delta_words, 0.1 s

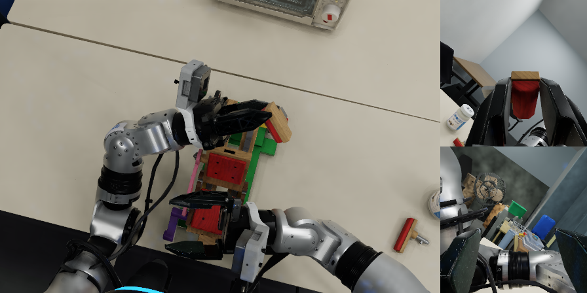R -57 553 43, -98 -22 1, 13 -55 83, 61. L 59 521 187, 91 -42 5, -30 -71 -64, 24. Camera 808, 0 97 26, 100 0 0

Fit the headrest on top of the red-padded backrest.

R right 20 up 12 away 21 tipaway 5 cw 10 tipleft 4 close 1 L right 0 close 24
